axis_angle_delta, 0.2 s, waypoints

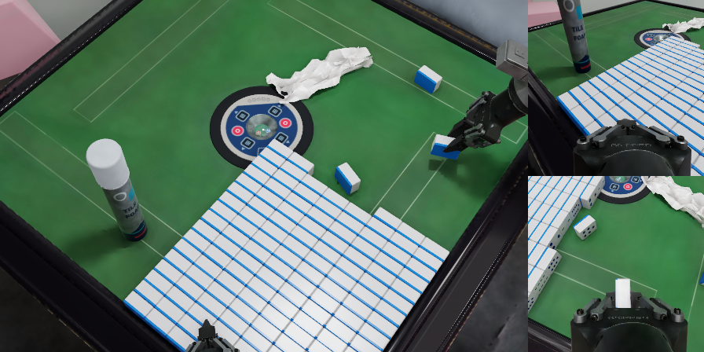R 346 -575 76, 37 22 -90, 51 -86 0, 22. L 411 -69 41, 65 -45 -61, -57 -82 0, 0. Camera 137 76 987, 36 -36 -86, -70 -72 0

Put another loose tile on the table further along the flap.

right position: -0.7 -3.6 -0.1; rotation: 0.01 0.00 -1.00 7.6; gripper: 1.0
left position: 0.0 0.0 0.0
